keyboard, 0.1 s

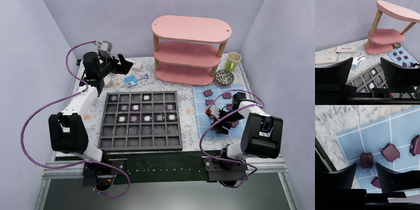R 302 912 402, -48 87 11, 26 2 97, 64. L -191 660 652, 52 15 84, 84 -24 -48, 91. Camera 938, -3 86 51, 100 3 0

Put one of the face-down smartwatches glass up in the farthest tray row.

R> i1 x35
